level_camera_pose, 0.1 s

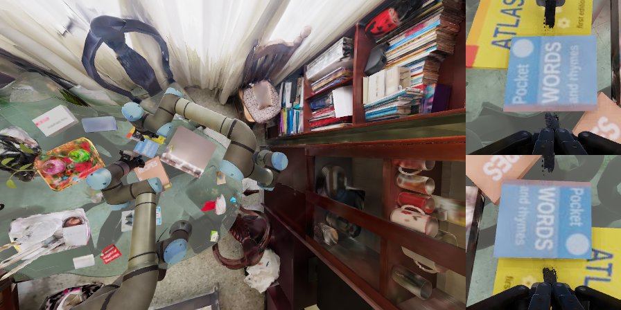R -303 950 90, -10 97 -23, -91 0 42, 0. L -364 938 -48, 11 96 24, 91 0 -41, 0. Camera 996, 23 97 -4, 97 -23 0
R424737272490597477409500542000 L409734238511596524591500459000

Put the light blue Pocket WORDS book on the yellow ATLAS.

L409734237511596524591500459000
